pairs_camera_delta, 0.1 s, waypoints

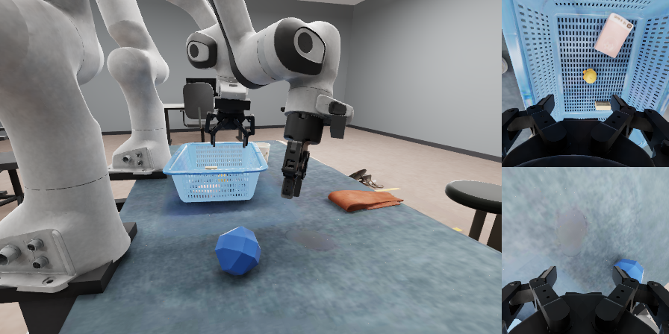R 81 54 504, -19 98 -1, -32 -7 -94, 82. L -66 -68 770, -9 88 46, -99 -3 -13, 85. Camera 294, 0 -95 -30

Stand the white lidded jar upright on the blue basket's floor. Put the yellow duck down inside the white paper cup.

R: position x=+39 y=-23 z=+77 rotation rx=+8.2 ry=+1.2 rz=+4.4 grip=-1 | L: position x=-18 y=+28 z=-14 rotation rx=+4.0 ry=+2.0 rz=-3.2 grip=+1
